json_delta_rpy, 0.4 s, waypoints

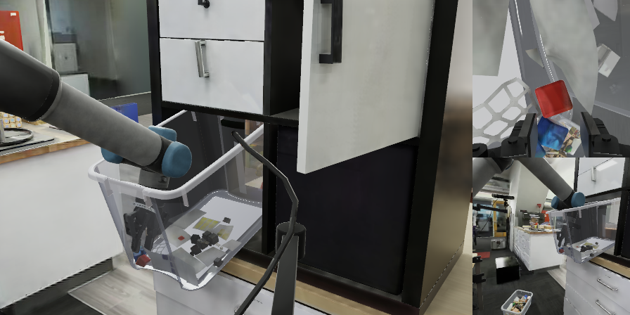R 630 106 14, -26 4 -96, -96 9 27, 31. Camera -113 -741 570, 77 57 -28, 59 -80 0

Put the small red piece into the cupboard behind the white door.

{"arm": {"position": {"x": -2.4, "y": -4.2, "z": -6.0}, "rotation": {"roll": -1.9, "pitch": -0.4, "yaw": -5.7}}}
